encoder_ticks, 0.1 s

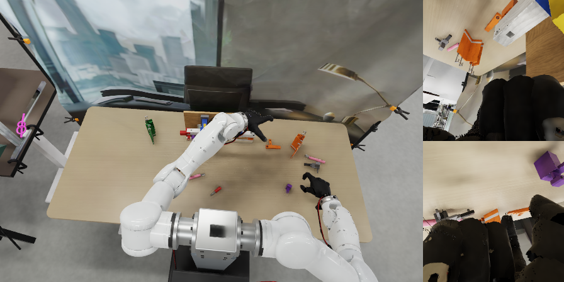R joints -126 -37 99 -82 -30 -25 -19, 354 -438 66, 30 66 -69, -92 38 -3, 32, tips -26 -130 205, -20 -167 199, -21 -125 110, -6 -125 109, 8 -117 98. L joints 43 -94 -48 -75 53 -2 -47, 513 -187 273, -26 -56 -79, 93 -35 -6, 93, tips -69 79 201, -51 214 202, -19 123 108, -9 124 93, 8 116 92. Camera -135 20 1262, 50 2 -86, 7 -100 2
609,1626,3169,1115,1711,1763,1829,32,-26,-130,205,-20,-167,199,-21,-125,110,-6,-125,109,8,-117,98,2534,981,1500,1191,2649,2030,1517,93,-69,79,201,-51,214,202,-19,123,108,-9,124,93,8,116,92

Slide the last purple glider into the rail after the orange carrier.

670,1592,3126,1226,1756,1617,1793,34,-26,-130,205,-19,-167,199,-21,-125,110,-6,-125,109,8,-117,98,2534,981,1500,1191,2649,2030,1517,94,-68,79,201,-50,214,202,-19,123,108,-9,124,93,8,116,92
